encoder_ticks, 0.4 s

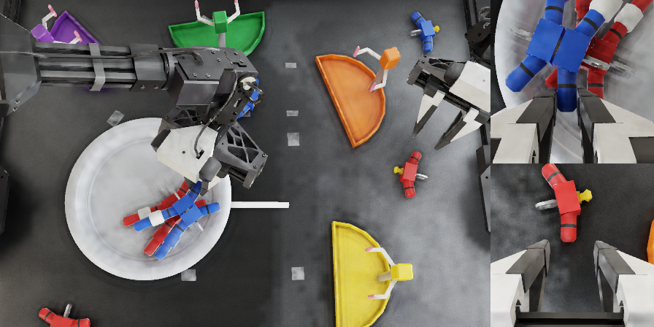R joints -65 2 53 37 63 -150, 102 -286 49, -54 34 -77, 51 86 2, 33. L joints 15 34 -2 158 -84 -36, 24 70 51, -48 28 -83, 51 86 -1, 14. Camera -160 2 802, 28 0 -96, 0 -100 0
1308,2074,2655,2472,2768,339,33,2222,2437,2028,3842,1091,1634,14

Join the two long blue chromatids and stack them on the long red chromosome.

1314,2082,2664,2483,2770,344,34,2222,2438,2030,3843,1090,1635,0
